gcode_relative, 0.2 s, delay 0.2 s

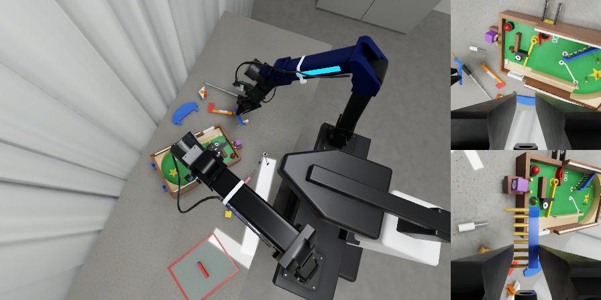R 395 -195 155, 36 49 -80, 45 66 60, 31. L 421 46 265, 16 -37 -92, 46 85 -26, 21. Camera 303 190 962, 11 -26 -96, -92 -39 0

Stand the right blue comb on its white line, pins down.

T1 G91 G1 X9.8 Y51.4 Z14.6 A9.1 B-3.2 C4.2 S0.0
T2 G91 G1 X1.0 Y0.6 Z-1.4 A0.1 B0.0 C-0.2 S19.8
